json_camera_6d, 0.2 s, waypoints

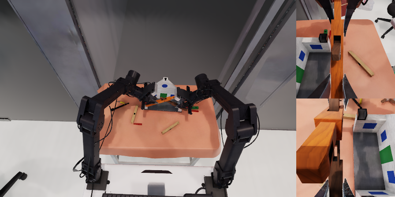R 166 36 991, -67 38 64, 7 -82 56, 16. L 42 15 977, 83 38 41, -9 81 -57, 16. Camera 991, 0 -57 -82
{"right": {"position": [0.166, 0.036, 0.991], "rotation": [-0.738, -0.422, -0.527, 0.071, -0.825, 0.561], "gripper": 0.016}, "left": {"position": [0.042, 0.015, 0.977], "rotation": [0.556, -0.436, -0.708, -0.091, 0.815, -0.573], "gripper": 0.016}}

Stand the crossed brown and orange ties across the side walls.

{"right": {"position": [0.159, 0.032, 0.988], "rotation": [-0.737, -0.422, -0.528, 0.067, -0.823, 0.565], "gripper": 0.000}, "left": {"position": [0.042, 0.016, 0.978], "rotation": [0.560, -0.434, -0.706, -0.090, 0.815, -0.573], "gripper": 0.000}}
